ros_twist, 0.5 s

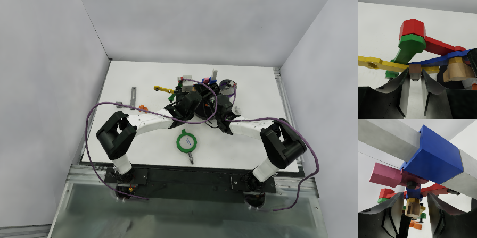R 408 -28 205, 94 33 -5, 14 -52 -84, 38. L 385 58 187, 96 15 -25, 16 -99 0, 16. Camera -159 42 930, 47 3 -88, 6 -100 0

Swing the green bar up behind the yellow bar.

right_twist: {linear: {x: -0.097, y: -0.034, z: 0.002}, angular: {x: 0.01, y: 0.00, z: 0.00}}
right_gripper: {position: 0.039}
left_twist: {linear: {x: -0.016, y: -0.004, z: -0.005}, angular: {x: 0.00, y: 0.02, z: -0.01}}
left_gripper: {position: 0.040}
